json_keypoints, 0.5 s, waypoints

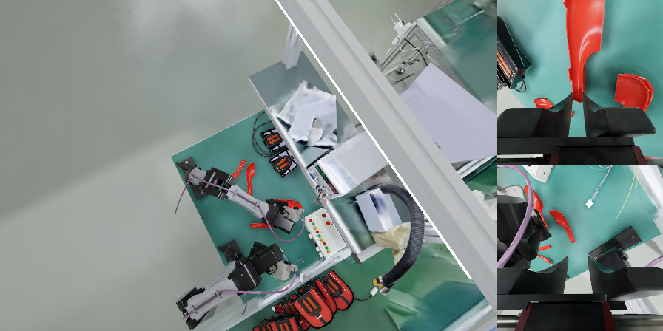R 121 -207 207, 38 -5 -92, -68 -69 -24, 41. L 277 -64 38, 48 17 -86, -48 -77 -42, 20. Camera 124 -100 1252, 11 20 -97, 88 -48 0
{"right": {"points": [76.0, -201.0, 318.1, 142.1, -185.9, 214.5, 100.3, -228.3, 199.8]}, "left": {"points": [219.7, -84.8, 140.8, 267.8, -79.9, 29.2, 287.0, -48.7, 46.0]}}

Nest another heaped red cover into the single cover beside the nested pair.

{"right": {"points": [76.5, -200.4, 318.5, 142.7, -185.4, 214.8, 100.2, -228.6, 200.1]}, "left": {"points": [218.5, -84.5, 137.4, 270.9, -70.0, 30.0, 280.4, -54.6, 38.5]}}
